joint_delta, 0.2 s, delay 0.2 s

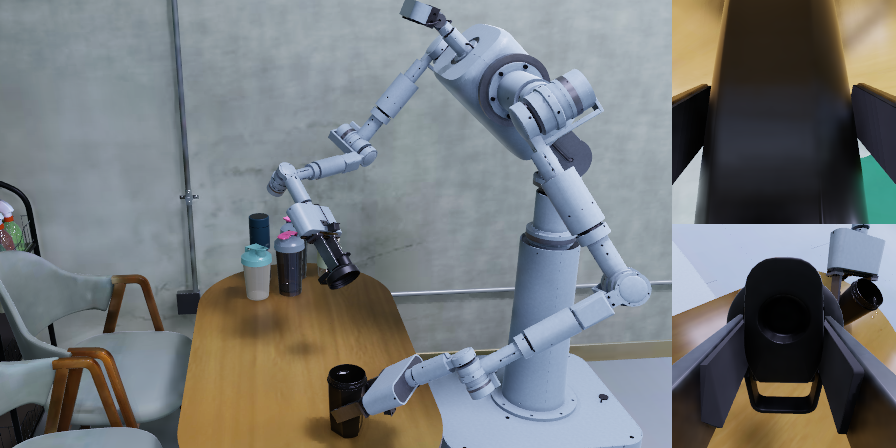R joints -5 90 44 -60 78 83 -111, 397 94 258, -38 68 -62, 65 68 35, 42. L joints -105 -66 93 -91 87 -24 86, 412 428 69, 69 -43 -59, 53 85 0, 88. Camera 590 1770 985, -10 -93 -34, -99 11 0

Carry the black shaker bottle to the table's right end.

R500500500500500500500458 L491501504506501496496451
